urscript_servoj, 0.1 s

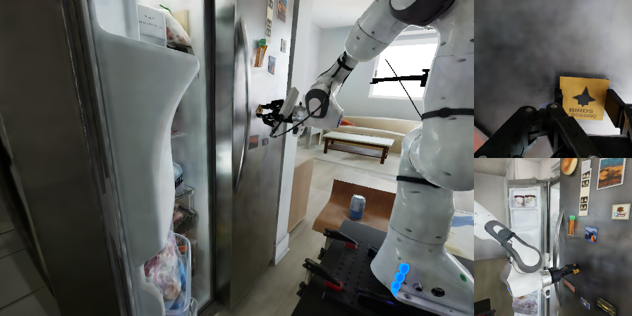R joints 13 0 -46 -135 137 126 -19, 610 -273 1138, 100 0 0, 0 -70 72, 47. Camera 79 651 1241, 55 -78 -30, -81 -59 3
servoj([0.2214, -0.0055, -0.8112, -2.3590, 2.3827, 2.2036, -0.3359])
rq_move(117)

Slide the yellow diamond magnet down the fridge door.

servoj([0.2230, -0.0164, -0.8090, -2.3688, 2.3850, 2.2180, -0.3476])
rq_move(165)
